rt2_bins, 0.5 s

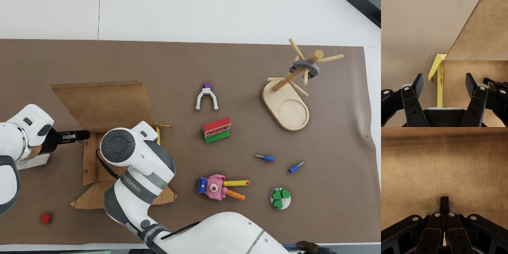R 481 189 16, -1 15 -99, 4 -99 -15, 0. L 525 347 121, 17 -17 -97, 10 -98 18, 69. Camera 462 0 751, 15 -2 -99, 1 -100 2

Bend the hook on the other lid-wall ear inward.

0 128 128 128 128 128 128 254 129 118 126 157 116 126 50
